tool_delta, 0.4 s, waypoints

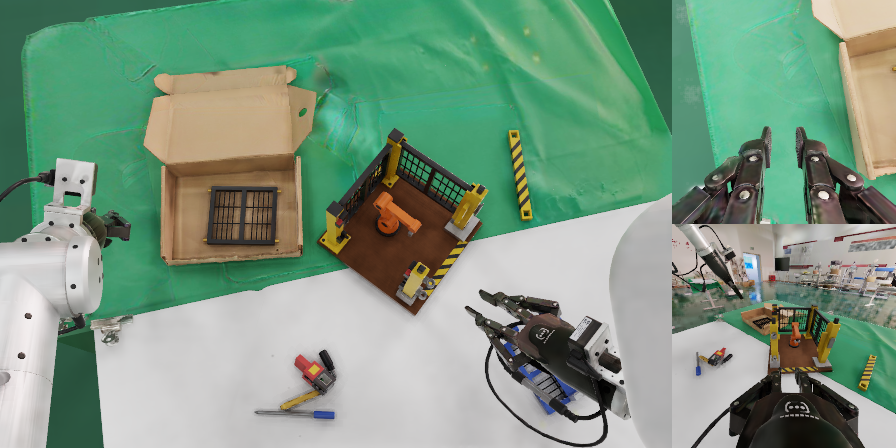R 226 881 172, -60 57 56, 68 0 74, 28. L -372 853 309, -20 86 47, 97 25 -4, 21. Camera 988, 0 94 33, 100 0 0

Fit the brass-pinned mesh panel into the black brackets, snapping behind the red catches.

R500500500500500500501 L502550512495501496499
